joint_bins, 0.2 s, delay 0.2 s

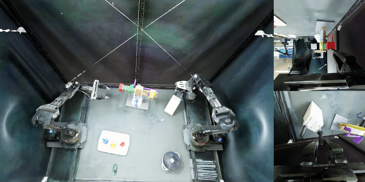R joints -76 -6 17 -158 -76 4, 308 -307 194, -3 36 -93, -11 93 36, 15. L joints 77 -6 37 -69 64 -68, 273 209 196, -1 -88 -48, 100 -1 -1, 61. Camera -205 21 1227, 44 -2 -90, 1 -100 3

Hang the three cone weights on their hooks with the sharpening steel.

126 131 111 129 114 131 0 128 128 128 128 128 128 255
